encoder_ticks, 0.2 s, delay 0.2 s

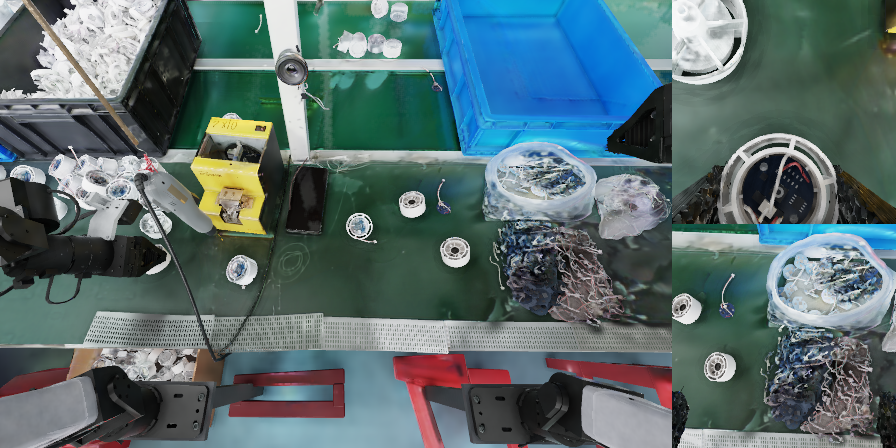R joints -13 77 100 -84 -7 -12, 278 -348 319, 48 2 -88, 2 -100 -1, 94. L joints 26 81 39 -36 23 29, 249 357 42, 33 -28 -90, -14 -96 24, 51. Camera 52 -2 565, 45 1 -89, 1 -100 -1
1903,2927,3182,1087,1971,1910,94,2349,2975,2491,1637,2310,2380,51

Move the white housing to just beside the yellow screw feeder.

1903,2927,3182,1087,1971,1910,94,2347,2988,2470,1683,2330,2371,45
